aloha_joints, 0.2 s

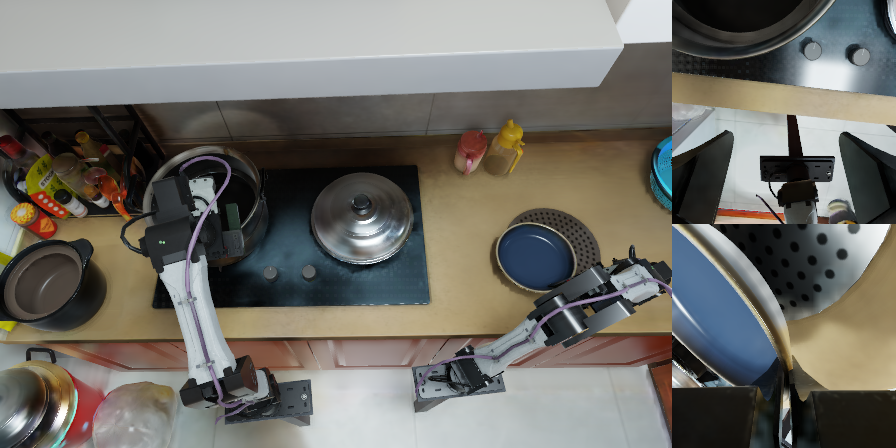R joints -71 116 81 -57 -32 -1, 187 -513 61, 49 19 -85, -81 -28 -52, 3. L joints 11 85 111 -88 5 9, 271 271 328, 49 -1 -87, 1 -100 1, 87. Camera -127 23 1152, 46 0 -89, -11 -99 -5
[0.187, 1.480, 1.940, -1.533, 0.095, 0.151, 1.00, -1.248, 2.024, 1.407, -0.989, -0.550, -0.025, 0.04]

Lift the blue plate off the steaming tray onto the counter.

[0.187, 1.480, 1.940, -1.533, 0.095, 0.151, 1.00, -1.219, 1.878, 1.304, -1.099, -0.598, -0.153, 0.00]
